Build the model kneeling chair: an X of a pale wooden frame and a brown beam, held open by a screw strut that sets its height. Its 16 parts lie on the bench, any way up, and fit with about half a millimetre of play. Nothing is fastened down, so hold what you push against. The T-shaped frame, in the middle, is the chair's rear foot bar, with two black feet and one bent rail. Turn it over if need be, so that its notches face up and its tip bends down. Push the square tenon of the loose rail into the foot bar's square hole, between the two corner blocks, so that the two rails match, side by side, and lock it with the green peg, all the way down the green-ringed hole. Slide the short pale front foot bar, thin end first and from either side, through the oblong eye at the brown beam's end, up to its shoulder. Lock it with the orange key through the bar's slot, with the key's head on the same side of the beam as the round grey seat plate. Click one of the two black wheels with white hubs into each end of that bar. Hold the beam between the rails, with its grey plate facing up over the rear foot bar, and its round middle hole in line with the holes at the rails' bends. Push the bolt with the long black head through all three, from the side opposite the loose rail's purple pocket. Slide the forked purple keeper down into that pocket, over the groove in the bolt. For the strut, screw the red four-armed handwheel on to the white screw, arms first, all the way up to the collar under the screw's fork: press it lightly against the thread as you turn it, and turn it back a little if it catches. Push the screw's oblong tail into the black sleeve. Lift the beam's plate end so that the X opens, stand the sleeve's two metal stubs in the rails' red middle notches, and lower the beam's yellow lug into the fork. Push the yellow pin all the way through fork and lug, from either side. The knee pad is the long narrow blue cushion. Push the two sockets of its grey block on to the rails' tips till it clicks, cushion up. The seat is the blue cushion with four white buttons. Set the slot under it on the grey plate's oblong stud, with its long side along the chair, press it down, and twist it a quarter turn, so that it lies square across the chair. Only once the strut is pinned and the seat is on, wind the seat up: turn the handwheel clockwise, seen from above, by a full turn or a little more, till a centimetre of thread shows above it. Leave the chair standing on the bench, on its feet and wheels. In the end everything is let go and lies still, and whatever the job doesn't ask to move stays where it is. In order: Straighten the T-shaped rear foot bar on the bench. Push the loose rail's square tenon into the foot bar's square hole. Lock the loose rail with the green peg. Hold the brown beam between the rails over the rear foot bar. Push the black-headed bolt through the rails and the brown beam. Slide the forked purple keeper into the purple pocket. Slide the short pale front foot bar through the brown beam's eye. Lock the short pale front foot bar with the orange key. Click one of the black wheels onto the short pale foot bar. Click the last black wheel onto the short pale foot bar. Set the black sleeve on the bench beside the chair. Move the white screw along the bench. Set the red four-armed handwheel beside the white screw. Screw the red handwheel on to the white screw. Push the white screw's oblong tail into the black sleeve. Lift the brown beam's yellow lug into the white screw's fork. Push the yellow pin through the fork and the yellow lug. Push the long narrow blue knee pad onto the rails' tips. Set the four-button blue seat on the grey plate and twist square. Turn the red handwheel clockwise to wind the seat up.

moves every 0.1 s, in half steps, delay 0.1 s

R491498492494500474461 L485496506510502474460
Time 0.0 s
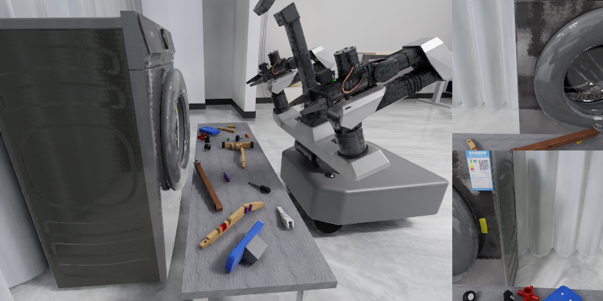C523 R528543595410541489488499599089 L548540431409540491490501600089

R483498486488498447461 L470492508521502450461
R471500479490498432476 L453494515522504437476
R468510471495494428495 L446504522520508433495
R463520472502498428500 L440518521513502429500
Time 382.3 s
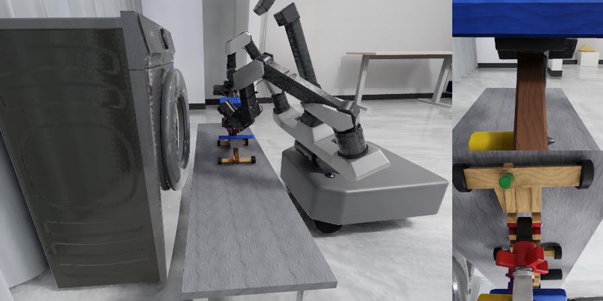C523 R507575556506557418600498506000 L507579537493527596600500507019

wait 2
R496528491 L500498500
R489556482 L498496499
R501550487
R506554485501500494500
R498558483 L500496500
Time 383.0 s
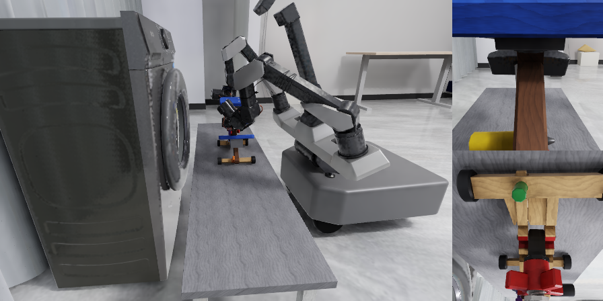C523 R503583554503557418600502505000 L507579537493527596600500507019

R503550486 L500496500
R512528479501498494500 L500496500
R513510468
R513502468
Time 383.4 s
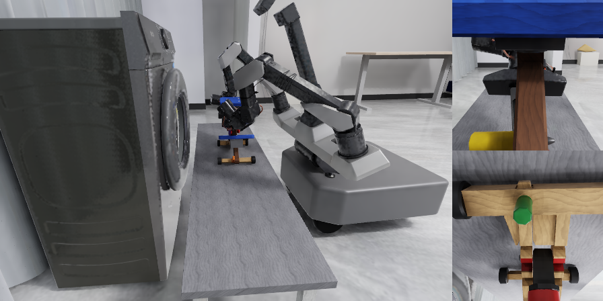C523 R503590550504558418600501505000 L507579537494527596600500507019

R513502477
R518502489
R524502498
R524502502
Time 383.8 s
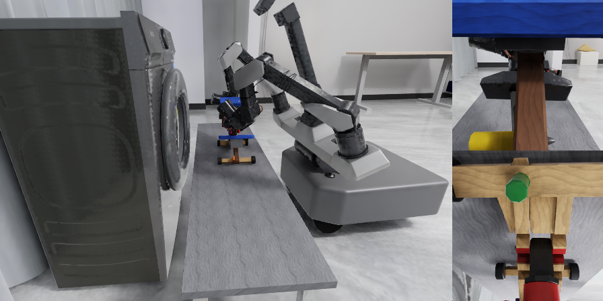C523 R505589547504557418600501506000 L507579537494527596600500507019

R521502500
R521502496
R525502496
R529502493
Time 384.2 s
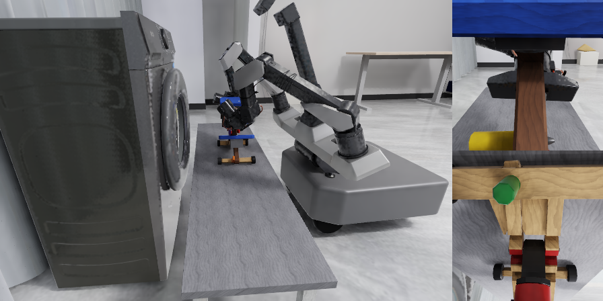C523 R506590547502558418600504505000 L507579537494527596600500506019

R529502493499498493500
R525502496499498493500
R520502497499498493500
R520502497499498493500
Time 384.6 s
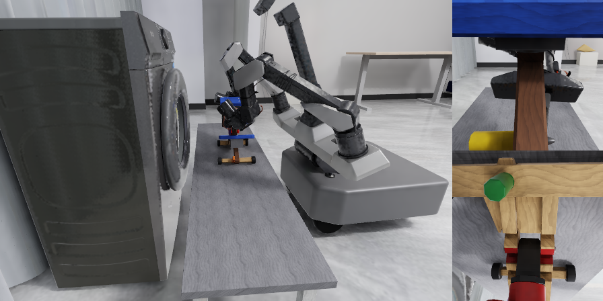C523 R507589547501558418600504504000 L507579537494527596600500506019

R520502497499498493500
R520502497499498493500
R515502497498498495500
R510500499
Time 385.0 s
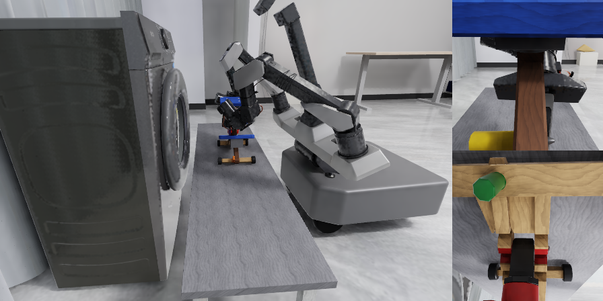C523 R509590547503557418600502505000 L507579537494527596600500506019

R505500498
hold
hold
hold
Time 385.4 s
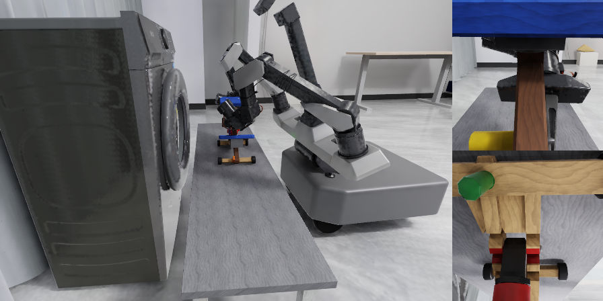C523 R510590546504557418600500505000 L507579537494527596600500506019

hold
R506500494 L500500500
R515500486
R518500480 L500498500502500501490
R517500478
R508500502
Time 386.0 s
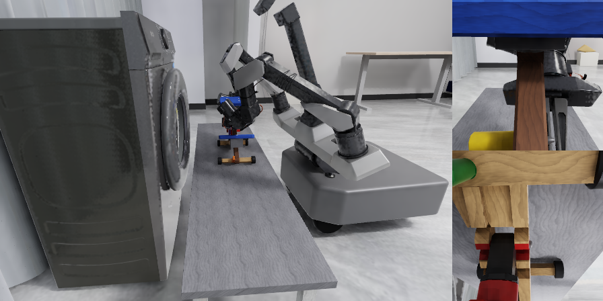C523 R514590543505558418600499505000 L507578536494527596600500507019

R502498524
R492498546
R480500560
R448500544502504504500
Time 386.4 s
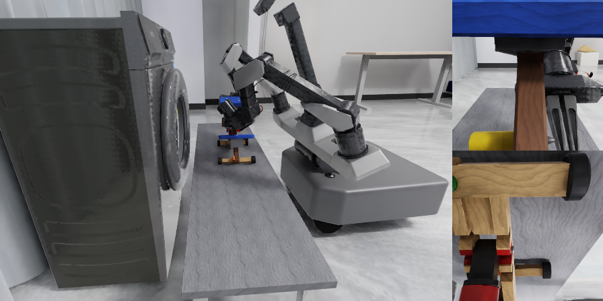C523 R516590549508556418600498508000 L507578536494527596600500507019

R421500526502504505500
R410500504501504507500
R415500496502504505500
R447500479
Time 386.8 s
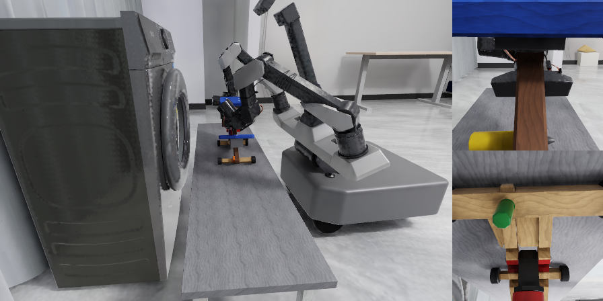C523 R503590552506557418600498506000 L507578536493527596600500507019

R477502468
R499502469
R499500477
R510500494
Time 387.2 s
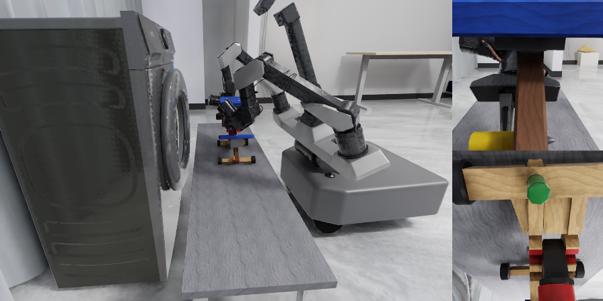C523 R501590546506556418600498506000 L507578536493527596600500507019

R522498506
R528500511
R531500511 L500500500503500499490
R533500503
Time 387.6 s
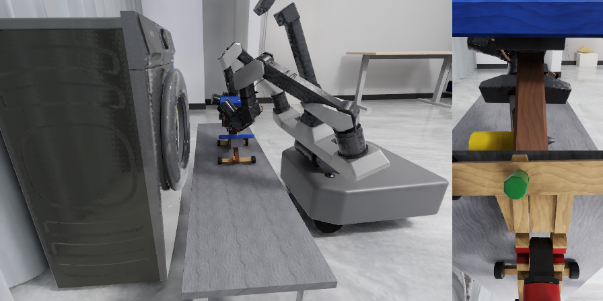C523 R505590546504557418600501506000 L507578537494526596600500506019

R534500496 L500498500
R529500489
R528500486
R524500482
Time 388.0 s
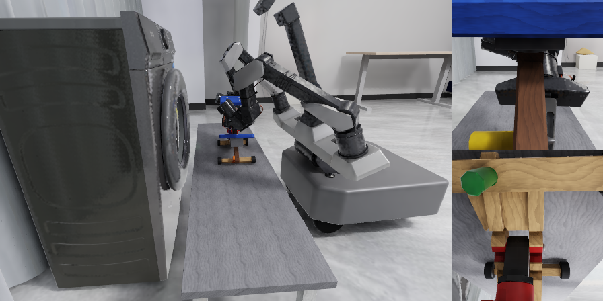C523 R511590545503557418600501504000 L507578537494525597600500506019

R517500478 L498500499
R509500500
R503498523
R495498545
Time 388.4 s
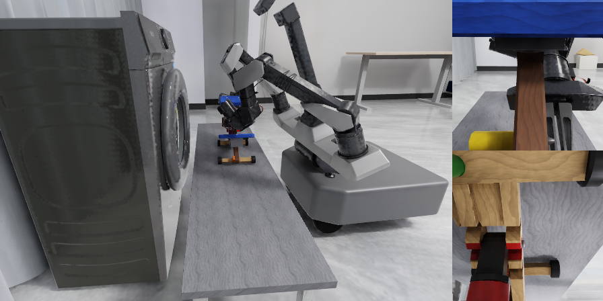C523 R515590544506557418600499506000 L507578537494525597600500506019

R480500560
R448500544502504504500
R419500525503504506500
R410500504501504507500
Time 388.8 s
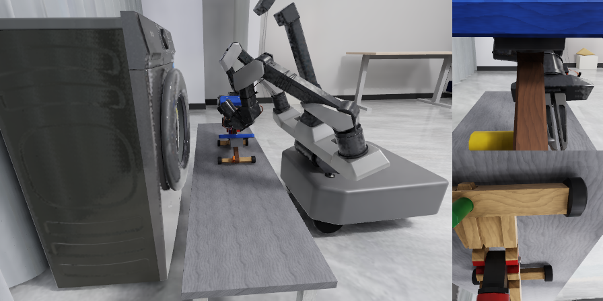C523 R513590552508557418600496507000 L507578537494525597600500506019

R416500494501504507500
R449500480
R478500469
R497500469
